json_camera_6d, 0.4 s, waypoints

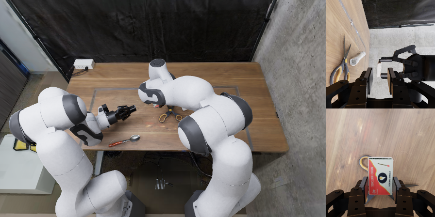R -21 -35 1143, 1 53 85, -29 -81 51, 34. L -182 3 1136, 89 -39 24, 0 -54 -84, 22. Camera 1106, -2 -53 -85
{"right": {"position": [-0.021, -0.035, 1.143], "rotation": [-0.957, 0.252, -0.141, -0.288, -0.810, 0.511], "gripper": 0.034}, "left": {"position": [-0.182, 0.003, 1.136], "rotation": [-0.461, -0.747, 0.478, -0.004, -0.537, -0.843], "gripper": 0.022}}

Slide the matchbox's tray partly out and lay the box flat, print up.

{"right": {"position": [-0.064, -0.050, 1.145], "rotation": [-0.912, 0.358, -0.203, -0.411, -0.771, 0.487], "gripper": 0.000}, "left": {"position": [-0.158, -0.012, 1.141], "rotation": [-0.467, -0.742, 0.480, -0.021, -0.533, -0.846], "gripper": 0.022}}
